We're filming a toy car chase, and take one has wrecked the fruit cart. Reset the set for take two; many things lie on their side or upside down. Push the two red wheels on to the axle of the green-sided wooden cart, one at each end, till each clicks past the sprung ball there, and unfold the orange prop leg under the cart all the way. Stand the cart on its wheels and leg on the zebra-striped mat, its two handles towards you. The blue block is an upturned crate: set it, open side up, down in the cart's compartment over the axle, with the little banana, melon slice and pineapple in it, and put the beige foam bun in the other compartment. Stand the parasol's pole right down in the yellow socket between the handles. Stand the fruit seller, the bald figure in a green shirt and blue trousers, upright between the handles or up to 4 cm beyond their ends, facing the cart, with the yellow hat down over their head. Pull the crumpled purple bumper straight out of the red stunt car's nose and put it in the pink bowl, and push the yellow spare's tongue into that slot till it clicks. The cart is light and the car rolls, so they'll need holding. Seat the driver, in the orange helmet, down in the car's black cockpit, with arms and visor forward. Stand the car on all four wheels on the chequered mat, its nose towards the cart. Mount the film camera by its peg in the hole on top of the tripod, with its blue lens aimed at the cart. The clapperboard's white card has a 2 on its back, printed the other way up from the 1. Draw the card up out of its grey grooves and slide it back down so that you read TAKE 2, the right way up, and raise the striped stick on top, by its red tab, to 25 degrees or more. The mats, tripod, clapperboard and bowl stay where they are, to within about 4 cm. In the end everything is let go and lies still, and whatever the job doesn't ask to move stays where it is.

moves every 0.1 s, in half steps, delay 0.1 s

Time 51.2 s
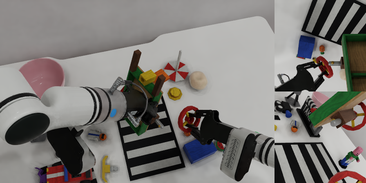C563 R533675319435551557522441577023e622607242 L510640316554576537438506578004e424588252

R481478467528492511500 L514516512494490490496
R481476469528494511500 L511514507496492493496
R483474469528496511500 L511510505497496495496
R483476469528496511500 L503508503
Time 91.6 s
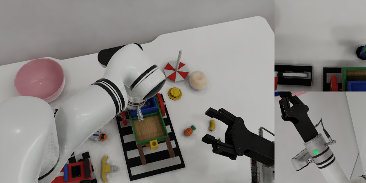C563 R534630300410471533474475407059e621606255 L495681331492596525597501525012e468582273

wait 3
R504508501496502493476 L501486496
R505514503489502485476 L502474492
R511522507483504477484 L500464492
R513526507480506472500 L500462492500498500500
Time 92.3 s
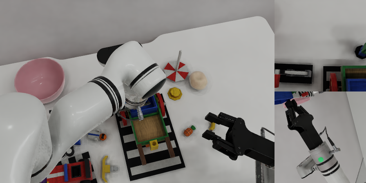C563 R534632301409479535471472408037e625602254 L495677330493597525597501525012e466580274

R515528506478506470500 L501466494
R515528508479506468500 L505470495
R515530508477506468500 L503484497
R515528508478508470500 L502494500
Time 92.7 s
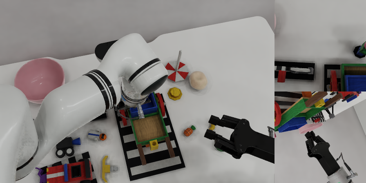C563 R537640302409509541459466416035e635588252 L495671328492597525597501526012e463577275

R515528508478508470500
R515528508478508470500
R514526510479510468500
R514526510479510468500
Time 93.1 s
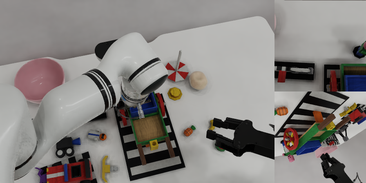C563 R541646304417536543445464424035e640578251 L495671328492597525597501526012e462577275

R513526507478510470500
R513528507480510471500
R513526507480510471500
R512524509480512471500
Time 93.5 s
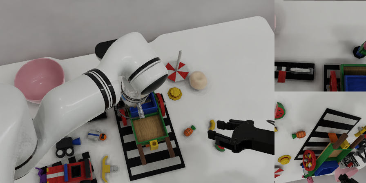C563 R544653305431560541432467434035e640576250 L495671329492596525597501526012e462577275

R512526509480512471500
R512528511480512471500
R511532515480510472500e475524578
R511534515478508474500e470508596
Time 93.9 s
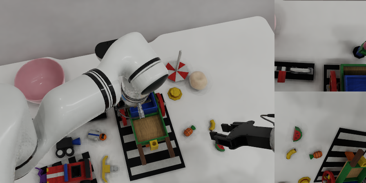C563 R547659307448577536421472445035e637583254 L495671329492596525597501526012e462577275

R519540515476506472500
R517542514476510473500 Le503490503
R517542514478510474500 Le503490503
R516542512476510473500 L497498503
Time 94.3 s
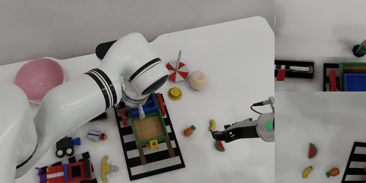C563 R552669309469592523412481456035e628585274 L495671328493597525597501526012e463576275

R518542513478512474500
R514538512481510477500
R509528506485506484500
R506520508489506487500
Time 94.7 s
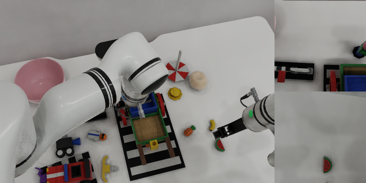C563 R556676312485598511407490464035e617586285 L495671328492597525597501526012e463576275

R507520506489506487500
R503518503491506487500
R503516503492504490500
R502512500493502494500
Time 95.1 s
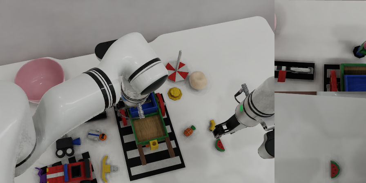C563 R557679312494600506405496468035e611587290 L495671328492597525597501526012e462576275

R503512503494504492500
R504512501494504492500
R502512500494504492500
R502508500495502495500
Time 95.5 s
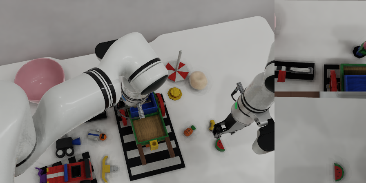C563 R558682313499600502404500471035e607588292 L495671328492597525597501526012e463576275

R496504499
hold
hold
hold
